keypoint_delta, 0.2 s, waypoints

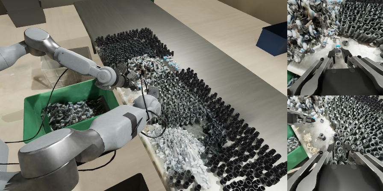R 55 704 604, 17 76 63, 96 0 -26, 26. L -34 740 775, 47 75 48, 71 0 -70, 20. Camera 765, 0 72 70, 100 0 0

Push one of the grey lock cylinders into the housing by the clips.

R500500500504500499496500501 L497475487506494495539494471
